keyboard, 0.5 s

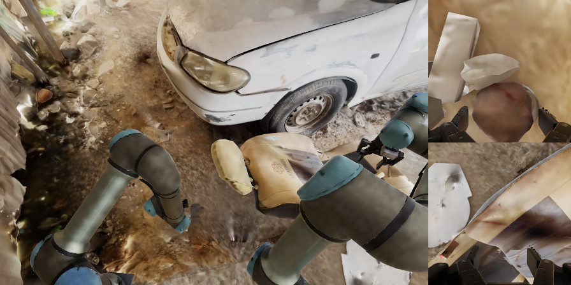R 613 749 507, 1 100 0, -86 0 50, 63. L -219 1277 531, -7 100 0, -99 -7 -8, 88. Camera 1171, 0 78 63, 100 0 0

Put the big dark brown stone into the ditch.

L> a1 f5
